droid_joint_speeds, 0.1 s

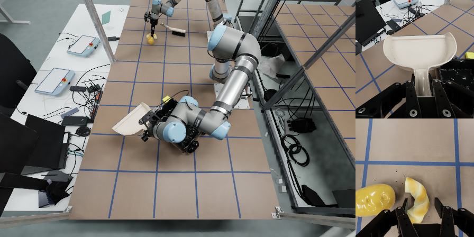R joints 76 -57 100 -147 -85 -16, 699 -393 23, 25 1 -97, 5 -100 0, 60. L joints -30 -118 -73 -86 52 103, 589 790 251, 45 -38 -81, -64 -77 0, 30. Camera 453 1132 999, -3 -48 -87, -100 -1 3

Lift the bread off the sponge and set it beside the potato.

[0.01, -0.09, -0.04, 0.13, 0.00, 0.01, 0.31, 0.00, 0.00, 0.00, 0.00, 0.00, 0.00, 1.00]
